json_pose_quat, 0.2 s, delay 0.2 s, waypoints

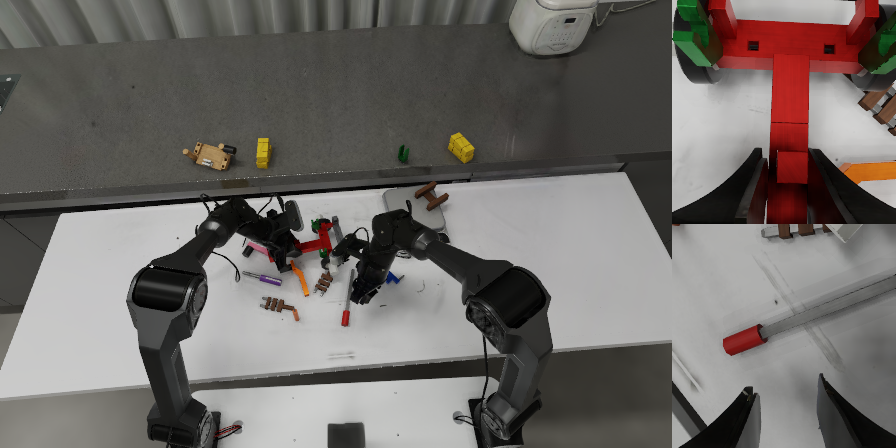R 256 -56 69, -21 21 -96, 80 -53 -29, 31. L 388 102 54, 10 -50 -86, -98 -20 0, 20. Camera -98 10 933, 53 -1 -85, -5 -100 -2
{"right": {"position": [0.256, -0.056, 0.069], "rotation": [0.143, -0.873, -0.464, 0.044], "gripper": 0.031}, "left": {"position": [0.388, 0.102, 0.054], "rotation": [0.167, 0.748, -0.610, 0.202], "gripper": 0.020}}

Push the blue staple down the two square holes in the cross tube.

{"right": {"position": [0.263, -0.072, 0.060], "rotation": [0.038, -0.803, -0.593, 0.041], "gripper": 0.032}, "left": {"position": [0.388, 0.103, 0.053], "rotation": [0.166, 0.746, -0.612, 0.202], "gripper": 0.000}}
